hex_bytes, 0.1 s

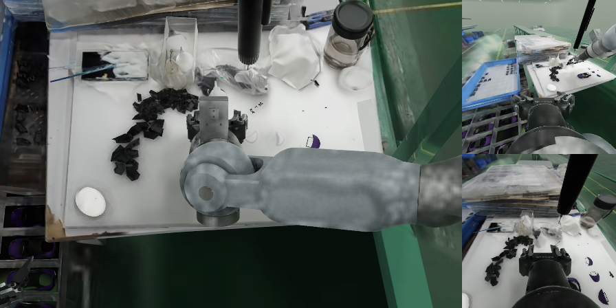R -23 936 403, 0 76 65, 100 0 0, 55. L -342 852 149, 21 59 78, 97 0 -26, 102. Camera 991, 0 94 33, 100 0 0

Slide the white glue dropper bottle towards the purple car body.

8127F683F800800800728800800800800800800000
